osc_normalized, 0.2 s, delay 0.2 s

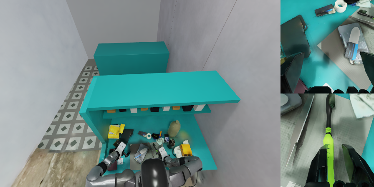R 207 -123 29, 59 25 -77, 42 -91 3, 21. L 231 167 152, 52 -52 -68, -70 -71 1, 81. Camera -60 63 1131, 67 -4 -74, -6 -100 -1

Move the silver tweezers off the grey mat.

[-0.008, 0.009, 0.016, -0.001, -0.005, 0.013, 0.49, 0.000, 0.000, 0.000, 0.000, 0.000, 0.000, -1.00]
